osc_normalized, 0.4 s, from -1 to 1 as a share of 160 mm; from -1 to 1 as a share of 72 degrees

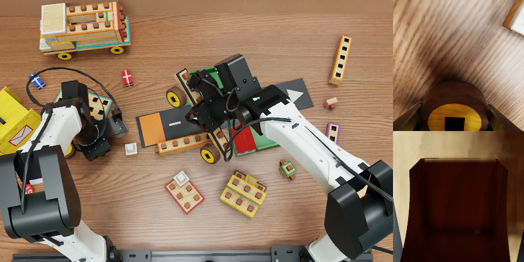R 341 39 154, 16 65 -74, 69 -61 -39, 27. L 306 300 19, 1 -1 -100, -86 -50 0, 51. Camera 31 40 899, 34 -1 -94, -2 -100 0

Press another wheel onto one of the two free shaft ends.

[-0.085, -0.016, 0.051, -0.081, -0.236, 0.125, 1.00, 0.000, 0.000, 0.000, 0.000, 0.000, 0.000, 0.78]
